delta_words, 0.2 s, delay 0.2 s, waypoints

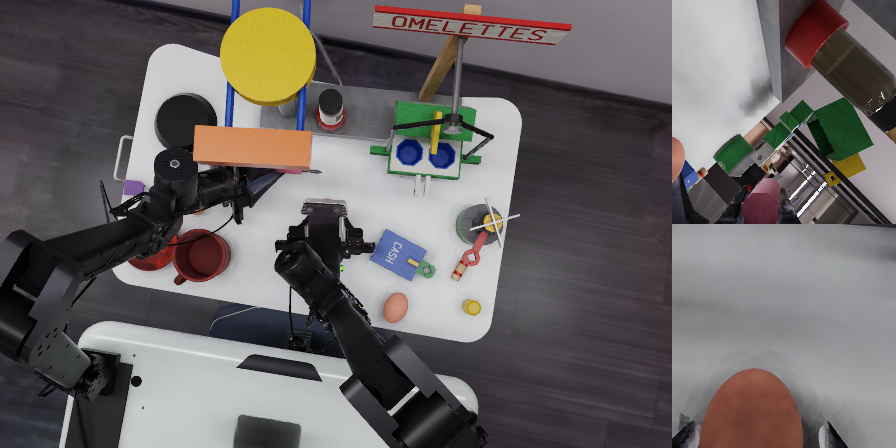R -20 977 60, 4 71 71, 100 -2 -3, 56. L -103 896 138, 86 40 32, 7 -70 71, 15. Camera 999, 0 100 5, 100 0 0

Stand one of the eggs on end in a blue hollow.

R left 2 up 1 away 1 ccw 1 tipleft 1 close 21 L right 0 tipaway 0 close 15
